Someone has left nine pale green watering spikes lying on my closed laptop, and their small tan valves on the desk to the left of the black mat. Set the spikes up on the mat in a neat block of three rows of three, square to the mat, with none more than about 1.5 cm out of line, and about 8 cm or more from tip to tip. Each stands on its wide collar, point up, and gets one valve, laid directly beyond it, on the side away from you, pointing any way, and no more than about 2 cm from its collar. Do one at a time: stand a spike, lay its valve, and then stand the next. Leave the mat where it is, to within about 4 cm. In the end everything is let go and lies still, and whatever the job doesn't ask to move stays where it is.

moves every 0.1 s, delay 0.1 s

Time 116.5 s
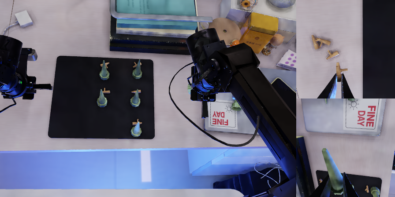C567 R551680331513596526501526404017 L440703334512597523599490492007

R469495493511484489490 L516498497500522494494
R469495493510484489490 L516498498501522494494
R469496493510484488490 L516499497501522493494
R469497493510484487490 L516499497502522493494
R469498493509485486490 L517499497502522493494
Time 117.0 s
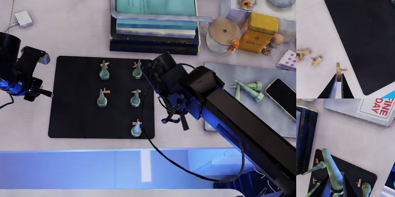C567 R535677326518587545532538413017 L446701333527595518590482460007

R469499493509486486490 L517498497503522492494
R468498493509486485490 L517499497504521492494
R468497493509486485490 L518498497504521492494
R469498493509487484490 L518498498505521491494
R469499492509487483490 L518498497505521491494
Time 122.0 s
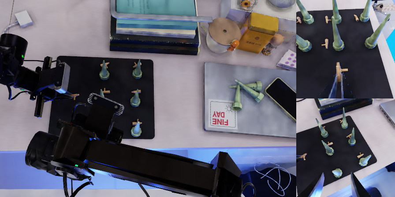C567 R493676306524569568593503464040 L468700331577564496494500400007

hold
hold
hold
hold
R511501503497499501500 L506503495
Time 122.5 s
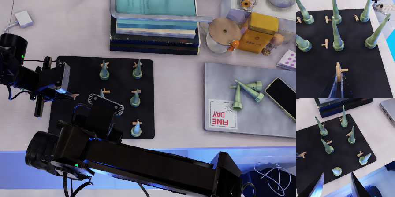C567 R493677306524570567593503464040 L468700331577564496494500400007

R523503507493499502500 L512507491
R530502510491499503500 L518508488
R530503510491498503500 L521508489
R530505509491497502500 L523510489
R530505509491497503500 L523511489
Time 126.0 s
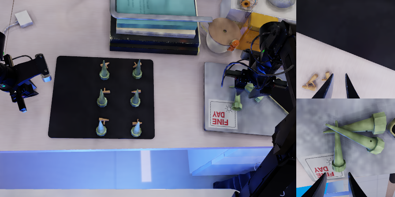C567 R591694334498599484598499481032 L442705336538592512538496408017

R498500501 L486501504499495505500
L486501504499495506500
L487500503499496505500
L488500503499496504500
L489501503499496504500
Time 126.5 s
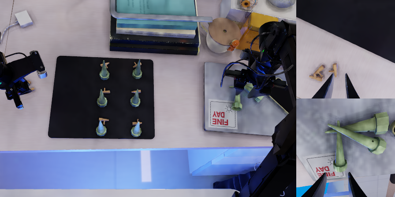C567 R590694334497599485598500481032 L438705338532594513543498410017

L489501503500496504500
L489500502500496504500
L492500502500498503500
L494499502
L496499501
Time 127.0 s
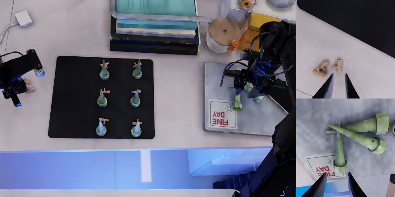C567 R590694334497599485598500481032 L435705338529595514546499411017

L496500500
L496500500
L496500500
L497500500
hold
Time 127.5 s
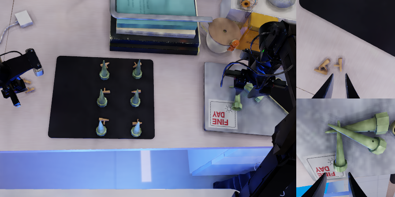C567 R590694334497599485598500481032 L434705339528595514546499411017

hold
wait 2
R500506500495500501500 L505505503
R501512499490500502500 L509510506501500498500
R501520498486500503500 L511514508
R501522496485500503500 L512515507502500497500
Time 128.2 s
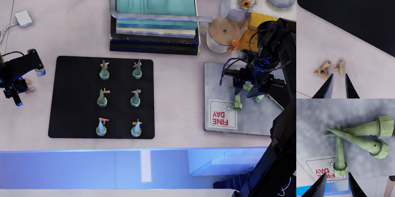C567 R590697335496597478598500482032 L435707340528595514547499412017

R501519497490501502500 L511514505502500497500
R500516497495501501500 L507512504
R500512498 L505509503
R501511499 L504508501
R501508499 L504504501
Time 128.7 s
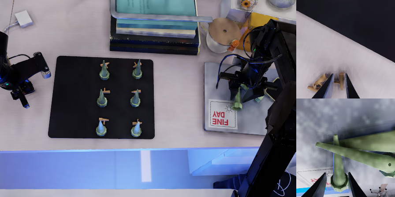C567 R590705334494595468598500482032 L438713341529594516547500412017

R501505499 L503503500
R501503499499500500476 L503503500500500499483
R501503499498501500476 L502503500500500499483
R501503498498501500488 L501503500500500500495
R501502499499500500492 L501503500500500500494
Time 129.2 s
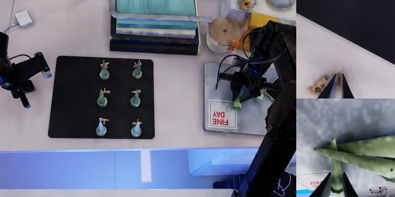C567 R590706334494594468598500482017 L438713342530594516547500412007

R501502499499500500492 L501503500500500500494
R500502499499500500492 L500503499
R500502499 L500502499
R500502499 L500502499
R500496499 L500500498
R500489499 L500498498
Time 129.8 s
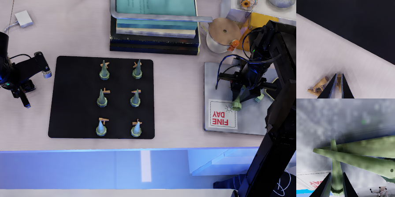C567 R590706334493594467598500482017 L438713342531594517547500412007

R501480499505500499490 L499494498
R501471501511500498490 L499489498
R501464503517500497490 L496486496499501501494
R500466504517500496490 L494484498500500502494
R500471504515500497490 L494485498
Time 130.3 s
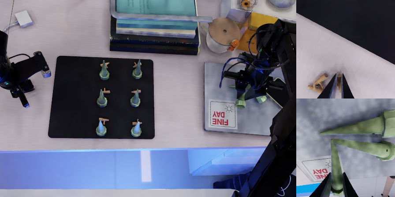C567 R591697333496598478598500481017 L438711341530594515547499412007

R500482504509500498490 L495489498
R500485503508500498490 L495490498
R500484503508500498490 L494491498500501501494
R500481503509500498490 L495491498
R500484503508500498490 L496491498
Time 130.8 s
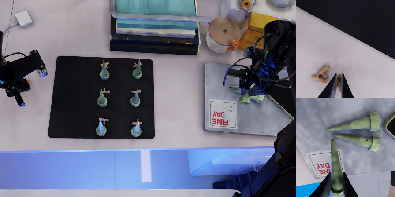C567 R591690334498600491598500481017 L436709340528595514547499412007

R500486503507500499490 L496491499
R500486503507500499490 L496491499
R500486503507500499490 L496491499
R500486503507500499490 L496491499
R500489503505500499490 L498493499
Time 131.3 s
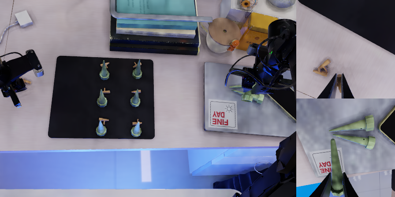C567 R591686334499600498598500481017 L434707339528595514547499412007

R499492503504500499490 L499494500
R500494502 L500494500
R500494502 L500494500
R500493503 L500494500
R500493503 L500494500
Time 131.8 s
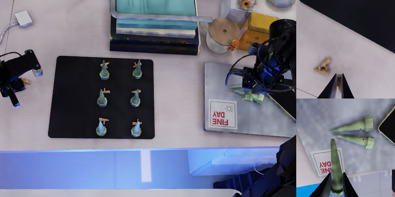C567 R591685334500600500598500481017 L433707339528595514547499412007

R500494503 L500496501
R500497502 L500498500
hold
hold
hold
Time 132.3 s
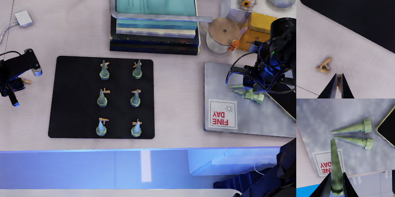C567 R591684334500600502598500481017 L433706339528595514546500411007

hold
R490496502503500499490 L501499501500501499494
R480492504507500499490 L500498502500503498494
R470490505509500499490 L500498503500504497494
R468490506509501498490 L500500502499504496494
R467490507509501498490 L501501502499504496494
R468490508509502498490 L501500503499504496494
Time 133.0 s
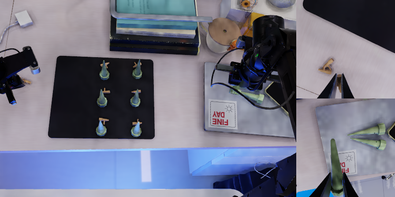C567 R578679336502599514598500483017 L433704340532594514543498410007

R468490508509502498490 L500500504500504496494
R467491507509502497490 L501499503500503496494
R467491507510502497490 L501499503500503496494
R468491508510502498490 L501499504500504496494
R468491509510502498490 L500499505499504496494
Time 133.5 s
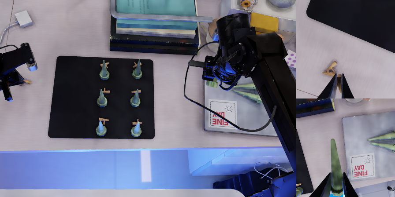C567 R561674339506596529598499483017 L433703343539591513538497407007

R468491509510502497490 L500499505499504496494
R467490510510502497490 L501499504500504495494
R468491510510503498490 L501499504500504495494
R468493510510503498490 L501498505500504496494
R467493510510502497490 L501498505500504496494
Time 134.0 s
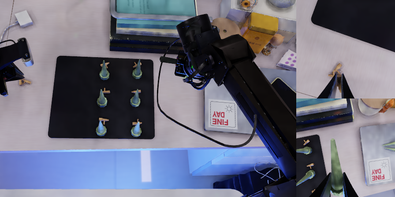C567 R544670342509590543598499482017 L433701346545589511532496405007

R466493511510502497490 L501499505500504495494
R467494510511502497490 L501499505499504495494
R467494510511502497490 L501499505499503496494
R467494510511502498490 L501499505500503496494
R467495511511502498490 L501499505500504495494
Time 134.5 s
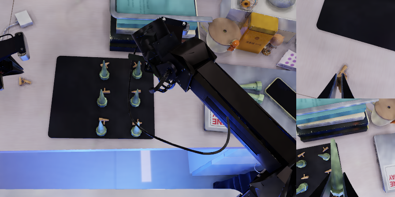C567 R527667345512582556598498482017 L433700349551586510527495404007

R467495511511502497490 L501499505500504495494
R466496510511502497490 L501499505500503495494
R466497510511502497490 L501499505500503495494
R466497510511502497490 L501499505500504495494
R466498510511502497490 L501499505500504495494
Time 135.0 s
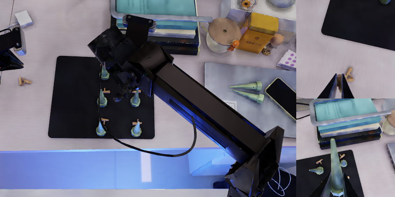C567 R509666348515572568598497481017 L432699352557582508521495402007

R467498510511502498490 L502499505500504495494
R467499510511502498490 L502500505500503495494
R467499509511502497490 L501500505500503495494
R466501509511502497490 L501500505500503495494
R467504508511502497490 L501499505500503495494
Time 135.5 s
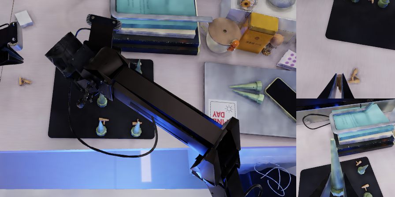C567 R491666352517560578598497481017 L432698356562578507516496401007

R469506508511502497490 L501499504500503495494
R470510508511502497490 L502500504500503495494
R470513508512502497490 L501501504500503495494
R474519508512502497490 L501500504500503495494
R477523507511502497490 L501500503500503495494
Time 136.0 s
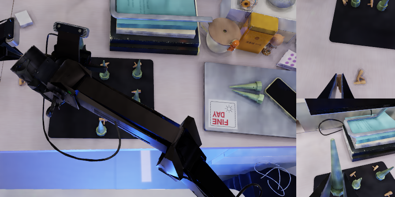C567 R475672354519546587598497480017 L432697359567574506511497401007

R482526506511502497490 L502500503500503495494
R486528505512501497490 L502500503500503495494
R491531504509501498490 L502500503500503495494
R493532504505501499490 L501500503500503495494
R497533503503502499490 L501501502500503494494
